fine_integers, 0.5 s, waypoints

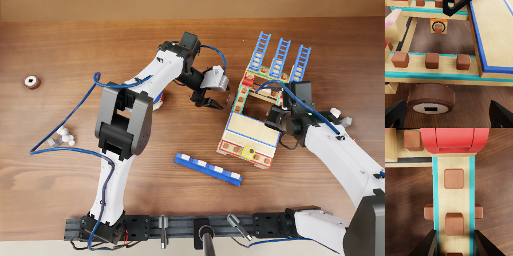R 311 -246 73, 39 -9 -92, -36 -93 -6, 31. L 379 -76 90, -30 -80 -52, -93 36 -1, 67. Camera 61 29 780, 30 -1 -95, -2 -100 0
31140,-24577,7327,30023,-5756,6417,3116,37882,-7559,8984,12359,-18195,7117,6744

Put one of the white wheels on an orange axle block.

29655,-24483,5004,30233,-5740,5311,4780,37876,-7557,8983,12438,-18286,7149,6836
